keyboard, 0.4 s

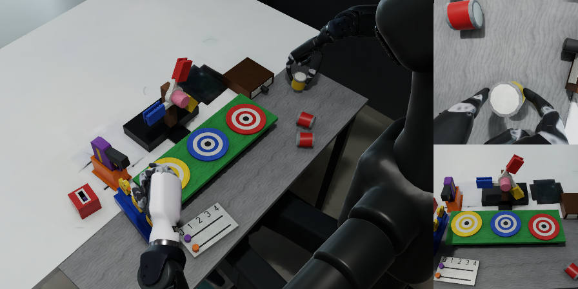R 251 987 1039, -3 90 -42, -86 20 47, 41, tips 12 92 170, 12 150 187, -2 93 119, -22 96 123, -41 100 123. L -151 813 558, -58 48 67, 52 -41 75, 50, tips 31 97 166, 32 168 174, 30 105 106, 50 108 102, 68 113 99. Camera 1036, 0 78 62, 100 0 0

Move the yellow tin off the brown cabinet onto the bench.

R> d1 f6 w1 k3 l2 x18 L> z7
